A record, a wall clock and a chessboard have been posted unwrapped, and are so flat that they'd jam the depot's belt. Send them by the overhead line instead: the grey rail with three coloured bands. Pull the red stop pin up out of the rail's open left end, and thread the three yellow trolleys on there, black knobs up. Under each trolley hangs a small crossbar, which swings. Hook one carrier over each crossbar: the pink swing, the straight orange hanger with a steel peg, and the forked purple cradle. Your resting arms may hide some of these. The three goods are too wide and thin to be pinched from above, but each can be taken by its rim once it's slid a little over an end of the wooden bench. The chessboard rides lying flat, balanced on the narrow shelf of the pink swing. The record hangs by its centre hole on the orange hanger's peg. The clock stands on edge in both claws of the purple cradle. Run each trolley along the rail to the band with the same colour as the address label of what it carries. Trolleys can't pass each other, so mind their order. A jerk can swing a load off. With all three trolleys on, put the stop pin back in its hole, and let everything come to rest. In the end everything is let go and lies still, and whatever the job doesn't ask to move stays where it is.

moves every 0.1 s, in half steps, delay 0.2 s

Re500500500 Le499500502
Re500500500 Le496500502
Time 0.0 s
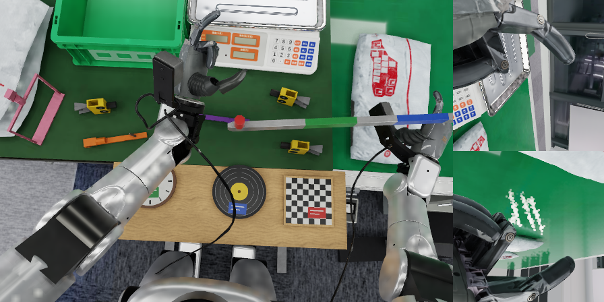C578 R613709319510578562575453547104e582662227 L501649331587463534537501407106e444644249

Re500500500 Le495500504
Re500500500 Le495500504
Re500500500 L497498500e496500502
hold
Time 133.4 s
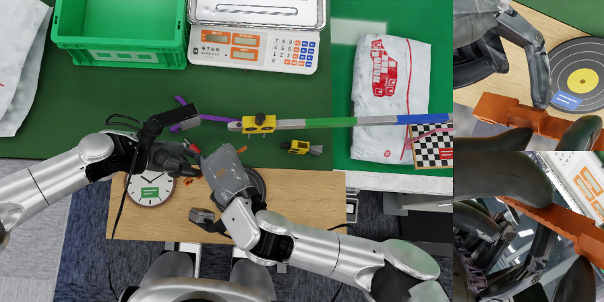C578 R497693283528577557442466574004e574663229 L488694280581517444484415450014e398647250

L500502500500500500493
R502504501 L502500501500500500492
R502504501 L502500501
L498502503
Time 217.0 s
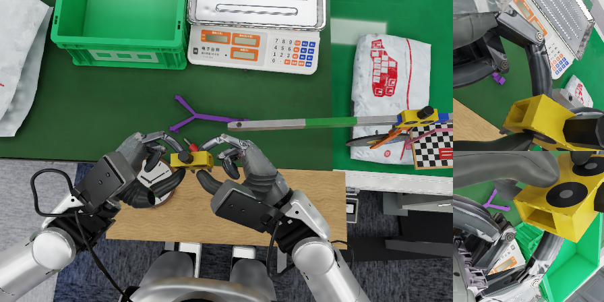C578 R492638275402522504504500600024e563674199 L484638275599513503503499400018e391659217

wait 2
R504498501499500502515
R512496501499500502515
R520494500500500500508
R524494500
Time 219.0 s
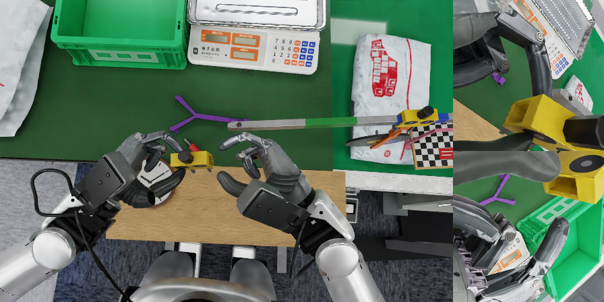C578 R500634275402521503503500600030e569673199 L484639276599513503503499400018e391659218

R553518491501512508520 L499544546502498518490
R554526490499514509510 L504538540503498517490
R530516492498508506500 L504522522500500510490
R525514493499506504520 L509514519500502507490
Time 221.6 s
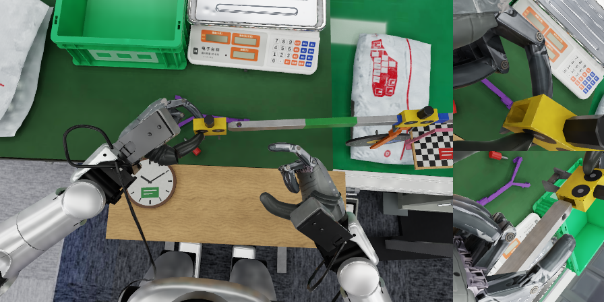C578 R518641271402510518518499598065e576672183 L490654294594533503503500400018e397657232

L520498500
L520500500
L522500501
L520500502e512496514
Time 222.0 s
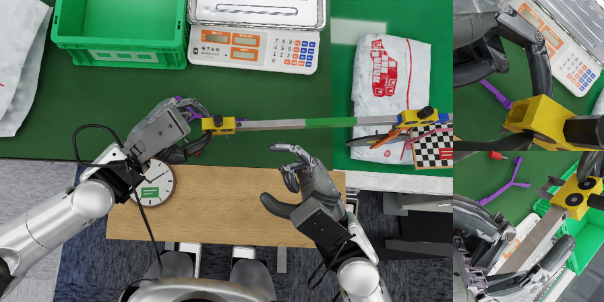C578 R518641271402510518518499598065e576672183 L494654294594533503503500400018e400658233

L520500502e511496515
L520500502
L519500501
L519500501
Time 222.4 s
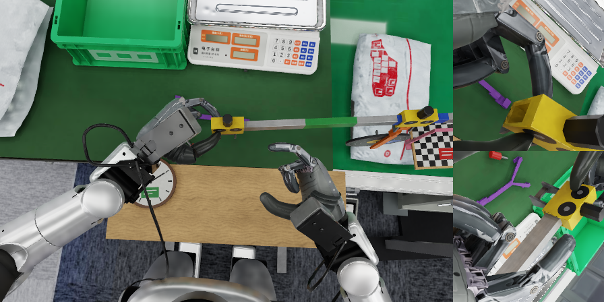C578 R518641271402510518518499598065e576672183 L498654294594533503503500400018e403658235

L520500502
L520500502
L520500502
L520500502
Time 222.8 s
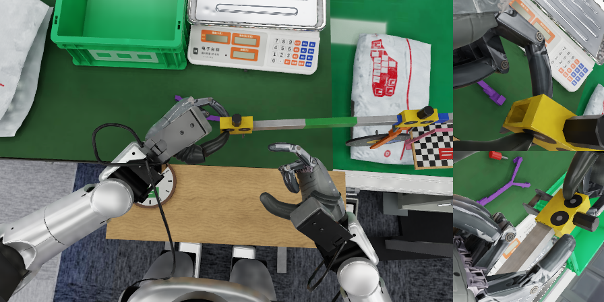C578 R518641271402510518518499598065e576672183 L502654294594533503503500400018e406658236

L519500501
L519500501
L520500502
L519500501
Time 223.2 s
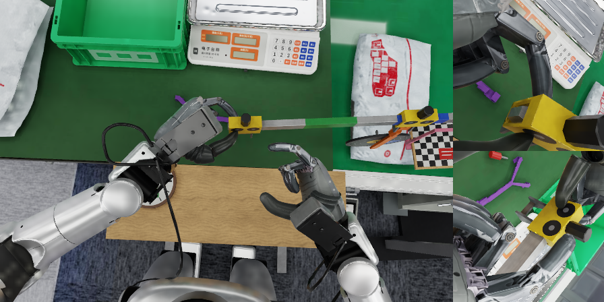C578 R518641271402510518518499598065e576672183 L505654294594533503503500400018e410658237

L512500501
L509500501
L512500501
L513500502
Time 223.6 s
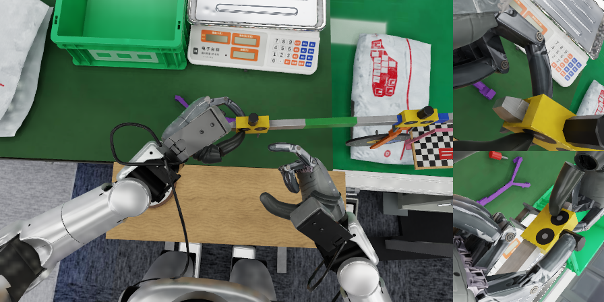C578 R518641271402510518518499598065e576672183 L508654294594533503503500400018e412658237

L513500502
L512500501
L506500502
hold
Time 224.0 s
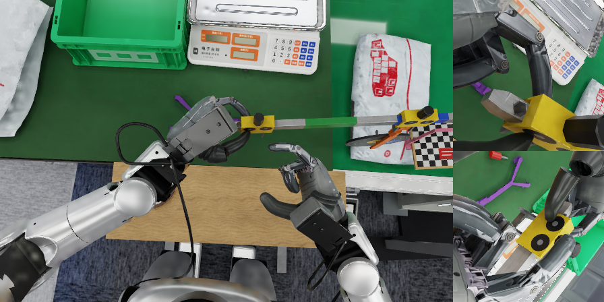C578 R518641271402510518518499598065e576672183 L511654294594533503503500400018e414658238

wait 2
L502500501499500502522
L502500501499500502522
L500500500500500500517
L500502500500500500505
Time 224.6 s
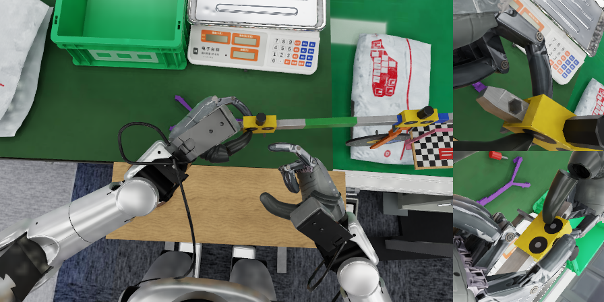C578 R518641271402510518518499598065e576672183 L511654294594533503503499400025e415658238

hold
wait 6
L475500497
L449500496
L428504500500500503500
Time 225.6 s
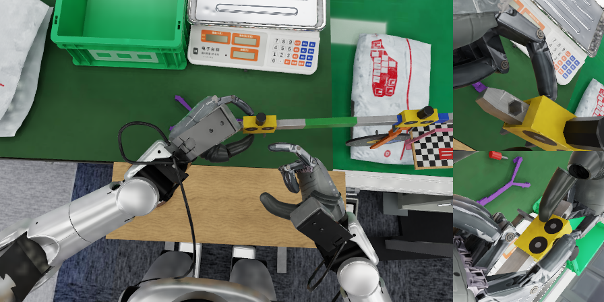C578 R518641271402510518518499598065e576672183 L511654294594533503503499400033e414658238

L423506504501502506500
L432504506500500507500
L445526515503500517500
L455548522501504526500
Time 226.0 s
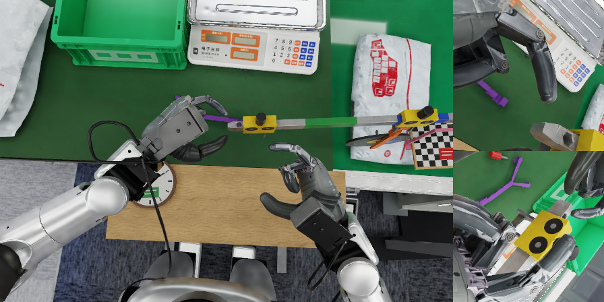C578 R518641271402510518518499598065e576672183 L498653295594534502502500400033e404657237

L460550528501502526500
L466552527503502524500
L470560525502504528500
L474556526501504526500
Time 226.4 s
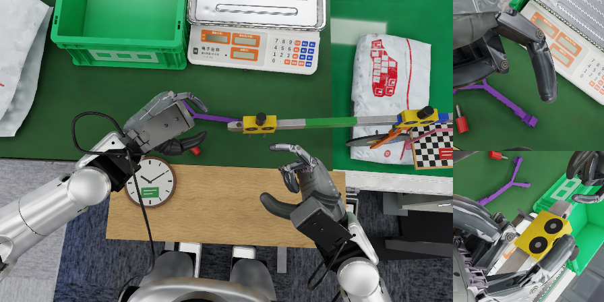C578 R518641271402510518518499598065e576672183 L490662298588548501500501400033e397654238

L477556525501502526500
L480562525503502527500
L482556522503502524500
L485556521501504526500
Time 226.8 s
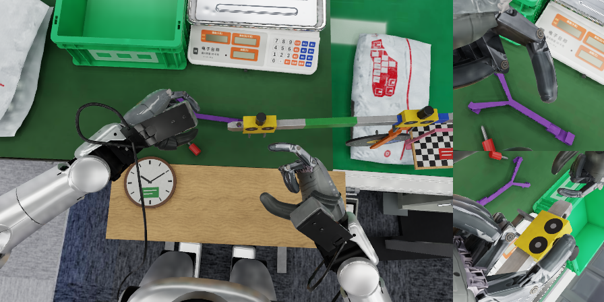C578 R518641271402510518518499598065e576672183 L485674303577563499498502400033e395652242

L488560521502506528500
L489550519501504523500
L489548519501502523500
L488558521502504528500
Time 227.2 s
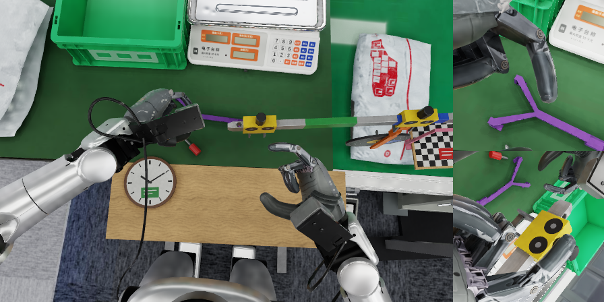C578 R518641271402510518518499598065e576672183 L482687307564577498494502400033e397650245

L491544516501504523500
L491540516503504524500
L487552518502504531500
L484556516502504536500
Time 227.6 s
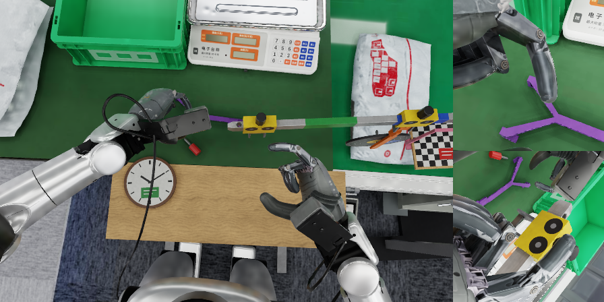C578 R518641271402510518518499598065e576672183 L479697310550587497491502400033e402649249

L488544513503504534500
L494524508502502521500
L497518505503502520500
L492524501503504524500
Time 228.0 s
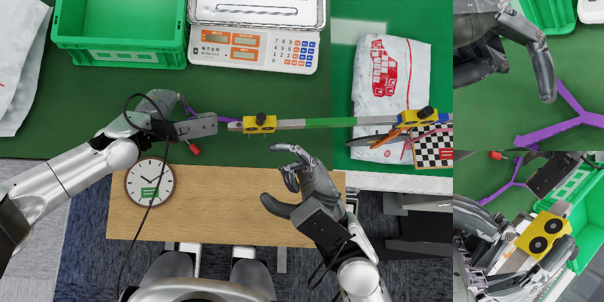C578 R518641271402510518518499598065e576672183 L476708312529596497488501401033e407648252

L496522499502504521500
L497512500501500513500e519510491
L498510499502500511500e517512487
L500516490499500512500
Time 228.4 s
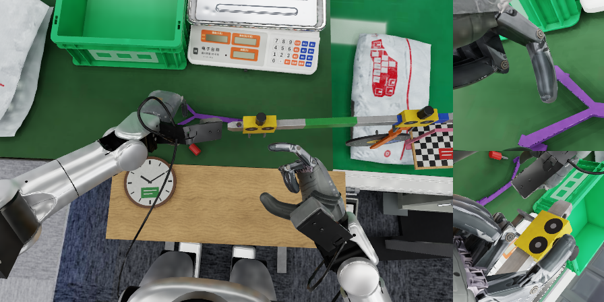C578 R518641271402510518518499598065e576672183 L475712313515599498486501401033e411647253

L500514490499502512500
L499510494502502511500
L500510497503500512500
L500510497501500513500e520510490
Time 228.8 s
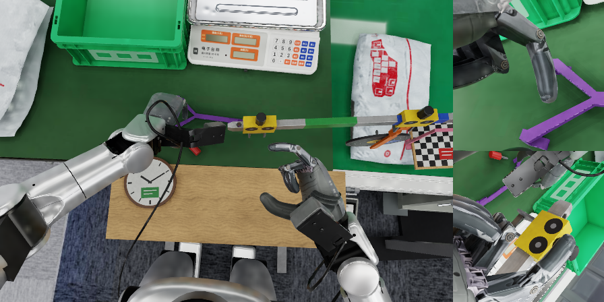C578 R518641271402510518518499598065e576672183 L474715311507600499485500401033e414649251

L500506497500500507500e514510488
L503506492
L501502496
hold
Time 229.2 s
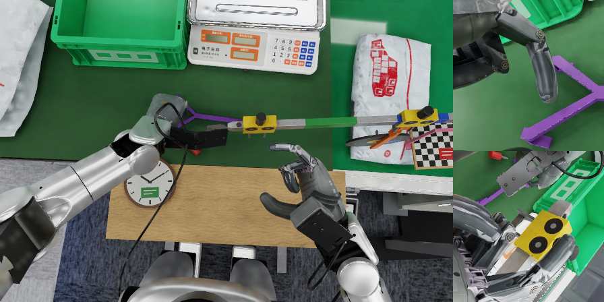C578 R518641271402510518518499598066e576672183 L474716311501600499485500401033e416650250

hold
hold
L480508503502498501492
L465514504500498503492
L459518505
